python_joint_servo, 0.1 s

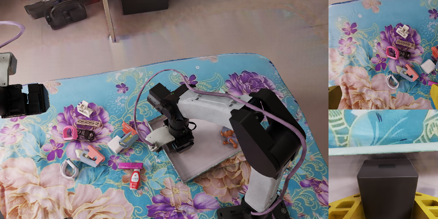R joints 35 104 65 -52 0 -74, 254 -77 30, -1 -1 -100, 95 32 -1, 40. L joints 12 77 99 -84 5 11, 276 295 314, 48 2 -88, 1 -100 -2, 94. Camera -81 19 808, 51 -8 -86, -15 -99 0
right.servo_j([0.604, 1.813, 1.129, -0.902, 0.003, -1.298])
right.gripper.move(0.040)
left.servo_j([0.216, 1.353, 1.735, -1.462, 0.086, 0.189])
left.gripper.move(0.094)

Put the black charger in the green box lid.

right.servo_j([0.603, 1.810, 1.113, -0.884, 0.004, -1.308])
right.gripper.move(0.029)
